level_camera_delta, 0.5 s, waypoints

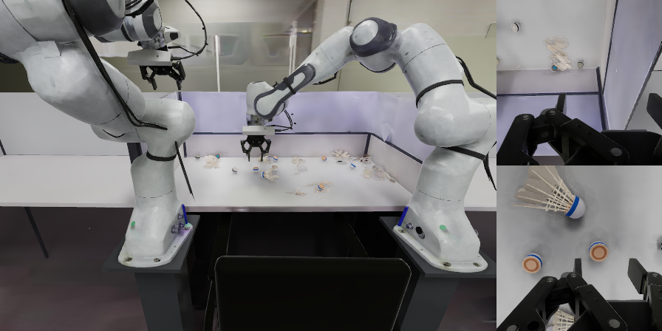R 34 421 1073, 1 100 1, -100 1 -1, 55. L -303 95 964, 2 89 46, -100 0 4, 88. Camera 483, 0 39 92, 100 0 0

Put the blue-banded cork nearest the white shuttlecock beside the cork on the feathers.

R502551498500500500499
